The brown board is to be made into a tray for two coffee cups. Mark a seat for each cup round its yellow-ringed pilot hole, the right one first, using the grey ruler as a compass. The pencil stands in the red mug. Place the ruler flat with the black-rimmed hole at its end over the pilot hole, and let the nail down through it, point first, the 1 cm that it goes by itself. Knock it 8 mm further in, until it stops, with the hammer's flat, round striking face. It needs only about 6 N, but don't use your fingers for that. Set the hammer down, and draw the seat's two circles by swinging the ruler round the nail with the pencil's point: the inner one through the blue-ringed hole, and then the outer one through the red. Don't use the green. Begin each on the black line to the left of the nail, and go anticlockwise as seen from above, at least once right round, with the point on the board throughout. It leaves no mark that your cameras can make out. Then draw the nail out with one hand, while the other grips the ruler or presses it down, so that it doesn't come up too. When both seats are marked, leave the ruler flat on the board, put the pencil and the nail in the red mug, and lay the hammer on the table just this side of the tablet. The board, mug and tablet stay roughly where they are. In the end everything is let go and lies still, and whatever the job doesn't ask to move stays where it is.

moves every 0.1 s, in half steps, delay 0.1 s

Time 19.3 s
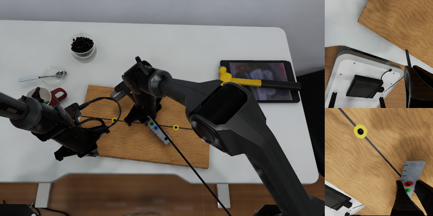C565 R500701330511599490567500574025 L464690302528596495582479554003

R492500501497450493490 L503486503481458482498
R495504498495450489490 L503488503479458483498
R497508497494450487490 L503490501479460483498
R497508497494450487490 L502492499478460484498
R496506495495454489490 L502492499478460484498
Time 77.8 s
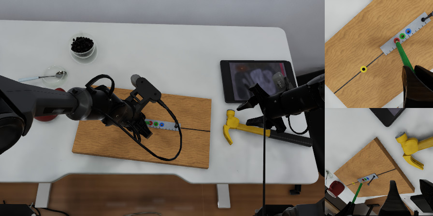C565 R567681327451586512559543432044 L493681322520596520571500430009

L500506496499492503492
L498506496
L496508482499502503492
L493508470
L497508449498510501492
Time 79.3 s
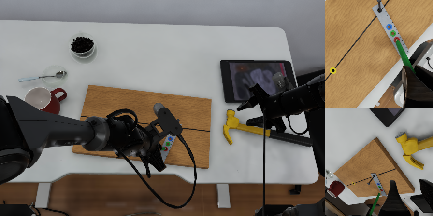C565 R567681327451586512559543432044 L506682301521597515556501417009

L572510495498514501492
L570510506498510501492
L567510514499506503492
L561508525
L558508531499500503492
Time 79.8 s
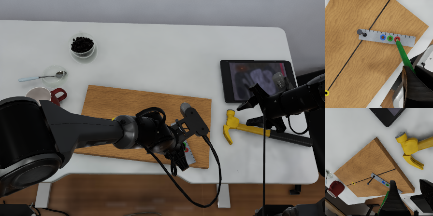C565 R567681327451586512559543432044 L521682304522597513551500414009

L551508541499498503492
L543508549499496503492
L533508555499492503492
L525508561499490503492
L515508568499488503492
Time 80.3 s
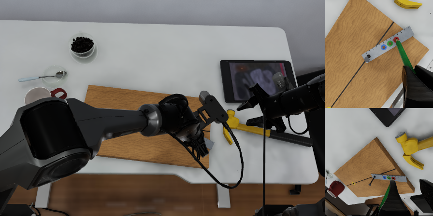C565 R567681327451586512559543432044 L531681312521597514553500415009

L505508570499488503492
L492506571499486503492
L483506571499486503492
L473506567499486503492
L465504565498486501492
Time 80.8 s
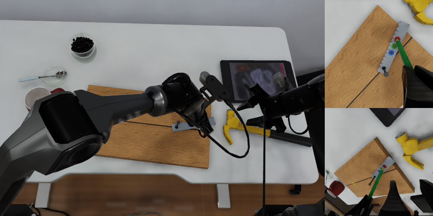C565 R567681327451586512559543432044 L531681327519597515561500421009

L456504559498486501492
L452504554499486503492
L443504545499486503492
L436504537499486503492
L426504526499486503492
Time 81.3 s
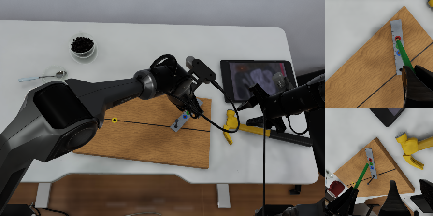C565 R567681327451586512559543432044 L524681336518597515567500426009

L423504519499486503492
L423504508501486502492
L423504499501488502492
L424506487501490502492
L428504479501492502492
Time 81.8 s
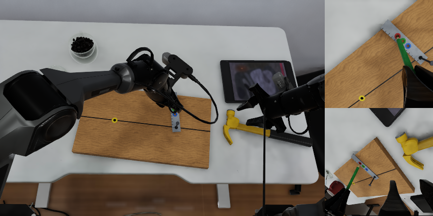C565 R567681327451586512559543432044 L508682337515598515574499433009

L433504468501494502492
L438504459
L445504450
L452502445501500502492
L461502441501504502492
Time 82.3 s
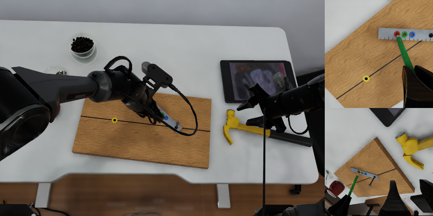C565 R567681327451586512559543432044 L496682328513598515576500434009

L470502437500506500492
L484500454502506499492
L494500457502508499492
L499500457502508499492
L498500461500508500492
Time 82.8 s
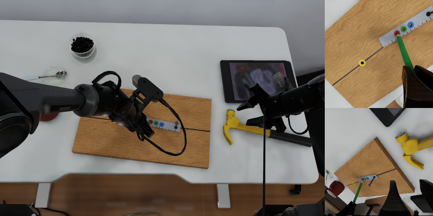C565 R567681327451586512559543432044 L492683319514598514573500432009

L502500464500508500492
L503500468500508500492
L502500475502508499492
L503500481502506499492
L502498486
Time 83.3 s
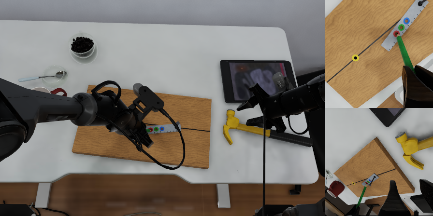C565 R567681327451586512559543432044 L492683314514598514571500429009

L501498488
L500498491
L501496493
L502494495
L500484496
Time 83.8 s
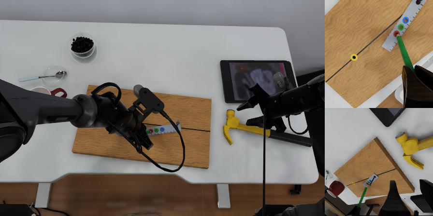C565 R567681327451586512559543432044 L492682313514598513570500429009

L501474497
L502476499
L503482501
L503488503
L503490503
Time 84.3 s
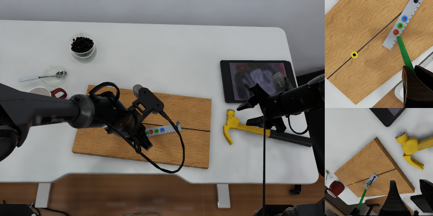C565 R567681327451586512559543432044 L492680312513598513570500428009

L506490504
L506490504
L503492503
L503494503
hold
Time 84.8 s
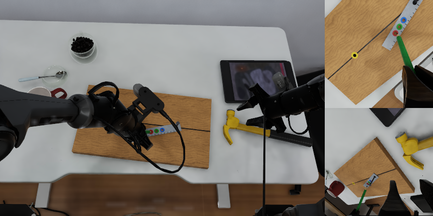C565 R567681327451586512559543432044 L492679312514598513570500428009

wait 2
L501492502
L501486502
L483472505499496503492
L468464507499490503492
L443462514497484503493
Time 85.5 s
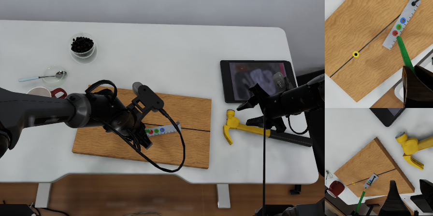C565 R567681327451586512559543432044 L491676312514598514570500428009

L424466520497478503492
L422478517495478504492
L418484512495476504493
L415486511495476502493
L410486514495474502493
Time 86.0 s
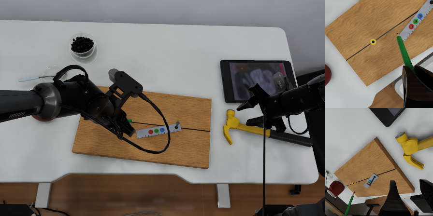C565 R567681327451586512559544432044 L477669316511598515580500439009

L406486515495470502492
L408484514495470502493
L409486512495470502492
L411486511496468502493
L411486511496468500493
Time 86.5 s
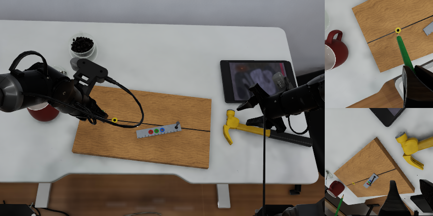C565 R567681327451586512559544432044 L460665320507599515590501455009

L413486510497468499493
L413486512497466499493
L413488512497466499493
L417488510497468499493
L415488511497468499493
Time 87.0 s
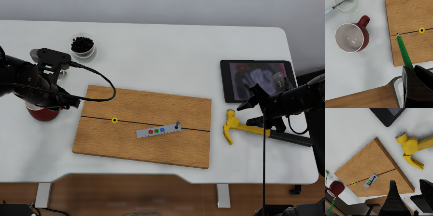C565 R567681327451586512559544432044 L443661324503599516597501477009

L416486513498468501493
L420484516500468500493
L418490523502468499493
L415498524502468499493
L432524524504474498493
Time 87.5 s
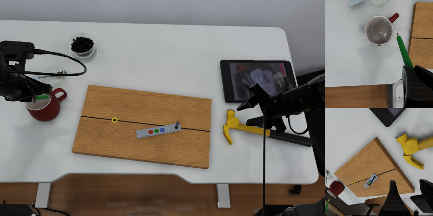C565 R567681327451586512559544432044 L424658327499598517600501501009

L452548521502482499493
L476572519504490498493
L489586516504496498493
L495588513
L496580511504498498493
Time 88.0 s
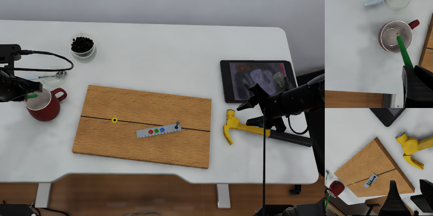C565 R567681327451586512559544432044 L419670331498598519600501507009

L495564509
L494554507
L495546504502496499493
L495540502
L496534500
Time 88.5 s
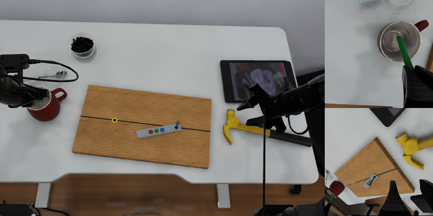C565 R567681327451586512559544432044 L419678333498598521600500508009

L495528498
L494528496
L494528496
L494528496500498500493
L496526495
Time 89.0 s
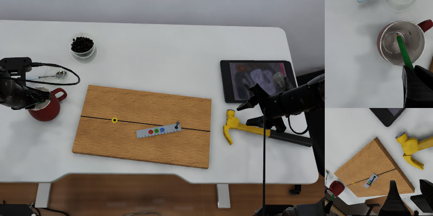C565 R567681327451586512559544432044 L419682333498598522600500508009

L496522495
L495518493
L495516493
L495514493
L495514493
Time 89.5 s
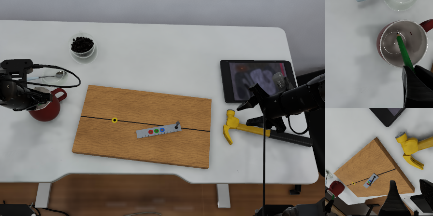C565 R567681327451586512559544432044 L419684333498597523600500508009

L495512493
L496510495
L497506497
hold
hold
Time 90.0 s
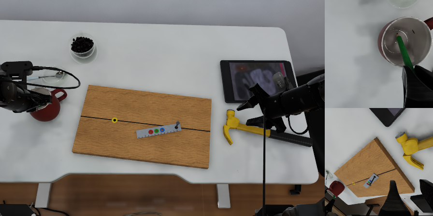C565 R567681327451586512559544432044 L418685332498598522600500508009

hold
hold
L500500500500500500528
L500500500500500500528
L500500500500500500519
hold
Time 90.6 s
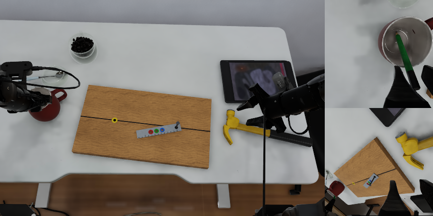C565 R567681327451586512559544432044 L418685332498598522600500509034

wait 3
R496502500498502501500 L500492500
R489504500495506502500 L501484497
R474508501487512506490 L502464495
R461512502483518510490 L500444491
R444516503475524513495 L508434488498504501500
